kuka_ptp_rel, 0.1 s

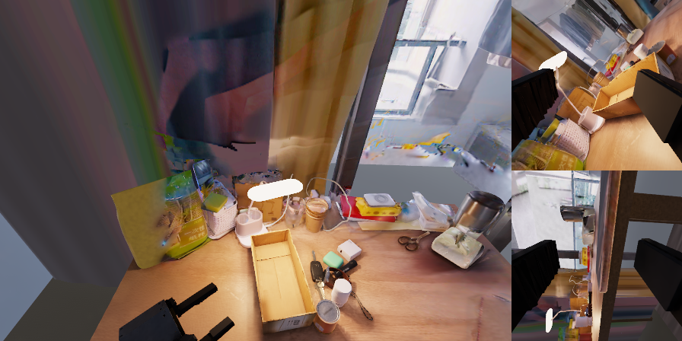R joints 69 -107 -12 -39 131 92 -52, 219 -665 18, 99 -10 -6, -7 -7 -100, 72. L joints 106 104 -56 -99 23 -16 44, 374 77 173, 62 -79 5, -45 -40 -79, 72. Base. Camera 124 2 688, 82 0 -57, 0 -100 0

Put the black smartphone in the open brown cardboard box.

R: PTP_REL {A1 -0.05, A2 0.40, A3 -1.41, A4 1.26, A5 1.41, A6 0.06, A7 -0.31}
R: GRIP(71.6)
